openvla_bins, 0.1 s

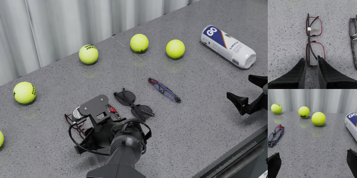R 317 -4 974, -62 -40 68, 77 -48 42, 100. L -109 119 874, -45 11 88, 78 -43 45, 17. Camera 724, 0 -74 -67

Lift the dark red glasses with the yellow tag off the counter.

128 128 128 128 128 128 255 127 128 130 129 128 128 42
